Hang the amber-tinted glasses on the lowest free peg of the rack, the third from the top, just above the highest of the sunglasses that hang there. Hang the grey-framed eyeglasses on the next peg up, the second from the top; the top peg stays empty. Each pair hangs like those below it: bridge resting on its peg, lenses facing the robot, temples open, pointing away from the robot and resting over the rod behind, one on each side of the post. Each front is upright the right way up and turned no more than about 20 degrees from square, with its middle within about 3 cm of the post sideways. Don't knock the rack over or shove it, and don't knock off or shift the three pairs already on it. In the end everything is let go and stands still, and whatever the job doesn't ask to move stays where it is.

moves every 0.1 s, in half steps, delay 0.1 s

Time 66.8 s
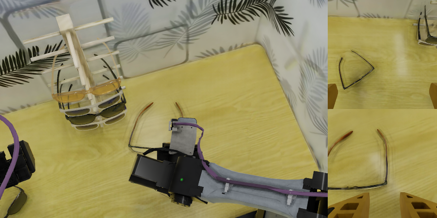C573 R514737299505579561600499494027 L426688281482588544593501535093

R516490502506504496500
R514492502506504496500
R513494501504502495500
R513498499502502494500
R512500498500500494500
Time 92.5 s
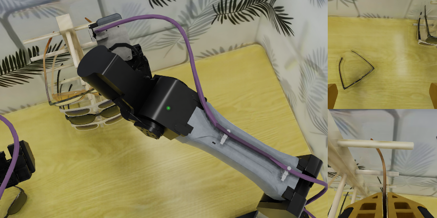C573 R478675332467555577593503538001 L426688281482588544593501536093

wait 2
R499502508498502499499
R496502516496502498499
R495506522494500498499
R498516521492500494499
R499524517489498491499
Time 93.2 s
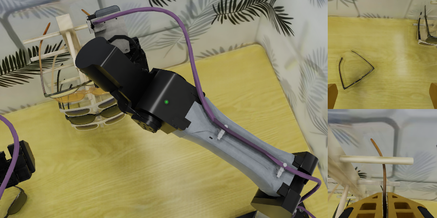C573 R476673336466554577593506536001 L426688281482588544593501536093

R499526513488498488499
R500528511488498486499
R502530510488498486499
R506534507486498486499
R507536503486498486499
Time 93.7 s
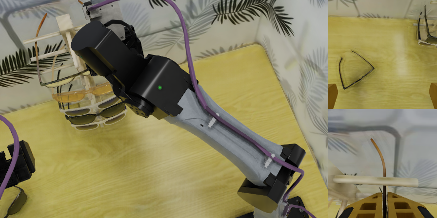C573 R474673341467556576593506536001 L426688281482588544593501536093

R508538497485498485499
R509542493483498484499
R508544490483498484499
R511546489480500485499
R511542489484500487499
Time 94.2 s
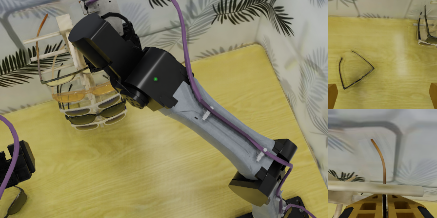C573 R474676342468561572593505537001 L426688281482588544593501536093

R511534489488500488499
R514530488489502491499
R513528490490502492499
R513526490490502492499
R513526490490502492499
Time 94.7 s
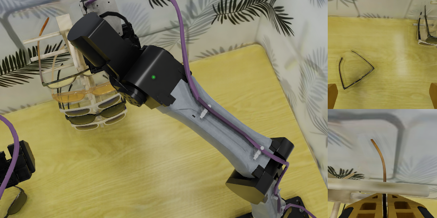C573 R474677341468563571593504538001 L426688281482588544593501536093

R512524492490502492499
R509520495493502495499
R505514498
R500510500
R500508500
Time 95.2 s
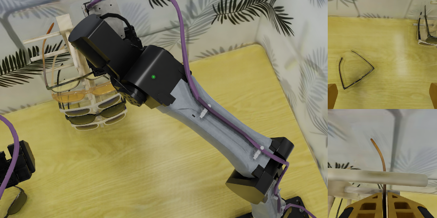C573 R476679340470566569593503537001 L426688281482588544593501536093

R500506500
R500504500
hold
hold
hold
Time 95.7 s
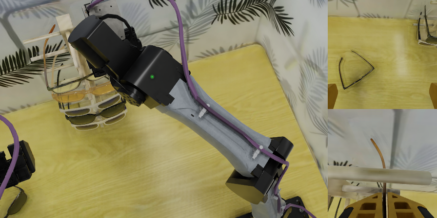C573 R476680340471567569593503537001 L426688281482588544593501536093

hold
hold
R500498500500500500515
R500496500500500500515
R500496500500500500512
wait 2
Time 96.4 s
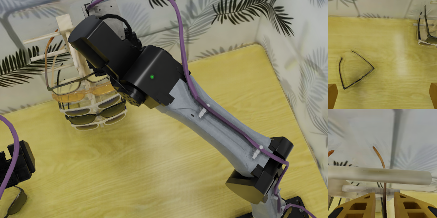C573 R476680340471567569593503537016 L426688281482588544593501536093

hold
R503484488
R507472477
R512464466
R518462462
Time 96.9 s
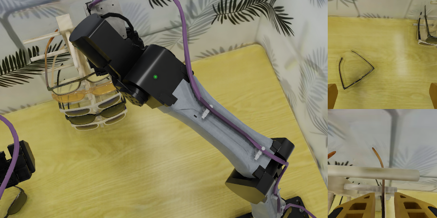C573 R477676339471566569593504536016 L426688281482588544593501536093

R516466450
R518468445
R520478452500502494500
R520488463500504494500
R518494473501504492500
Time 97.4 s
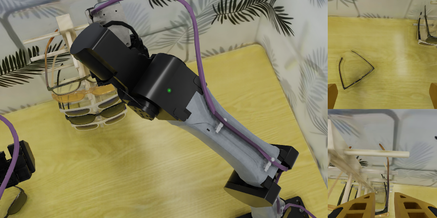C573 R479670330469567568592505538016 L426688281482588544593501536093

R518486477502504494500
R515480478505504498500
R512484481505504498500
R512492481
R513490484
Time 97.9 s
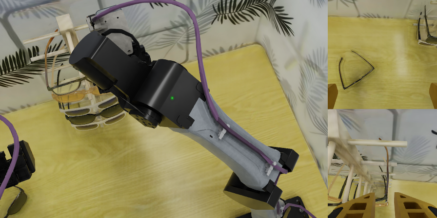C573 R480669327470567568593504537016 L426688281482588544593501536093

R513488490
R512486492
R509484493
R509484495
R509486495
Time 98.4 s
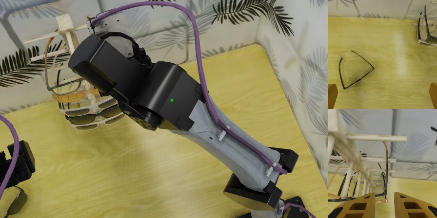C573 R481668326471567568593503537016 L426688281482588544593501536093

R506492496
R506494496
R505496498
R505496498
R505496498
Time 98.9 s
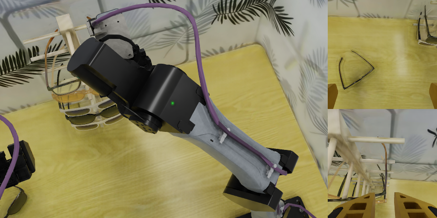C573 R481668326472566569593502536016 L426688281482588544593501536093

R503498497
R503498497
R503498497
hold
hold
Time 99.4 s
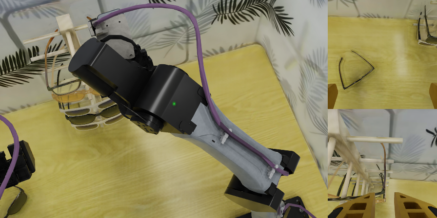C573 R481667325472566569593502536016 L426688281482588544593501536093

hold
hold
hold
hold
hold
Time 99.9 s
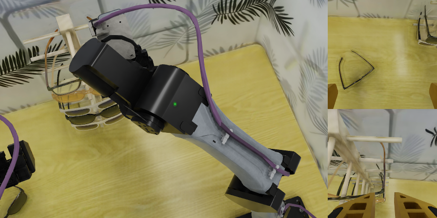C573 R481667325472566569593502536016 L426688281482588544593501536093

hold
hold
hold
hold
hold
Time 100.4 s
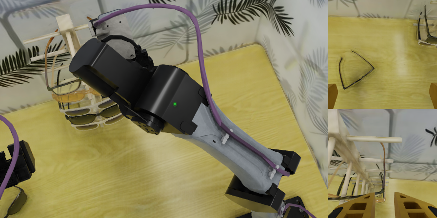C573 R481667325472566569593502536016 L426688281482588544593501536093

hold
hold
hold
hold
hold
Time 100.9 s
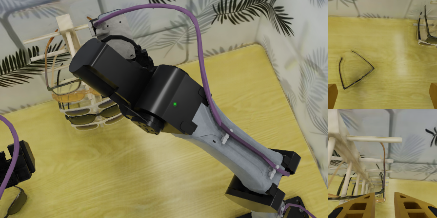C573 R481667325472566569593502536016 L426688281482588544593501536093

done
